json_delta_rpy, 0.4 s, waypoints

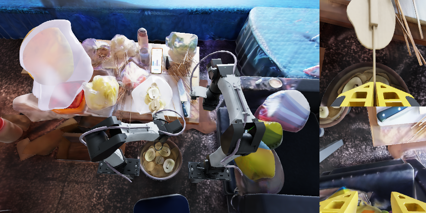R 280 -195 645, 1 2 -100, 98 -17 1, 34. L 197 33 485, 49 9 -87, 21 -98 2, 1. Camera -138 17 1363, 48 2 -88, 5 -100 0

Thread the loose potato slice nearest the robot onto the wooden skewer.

{"right": {"position": {"x": 0.2, "y": 0.0, "z": 0.2}, "rotation": {"roll": 0.0, "pitch": -0.1, "yaw": 0.0}}, "left": {"position": {"x": 3.6, "y": 5.0, "z": -5.4}, "rotation": {"roll": 2.7, "pitch": -1.0, "yaw": 0.0}, "grip": 0.00}}
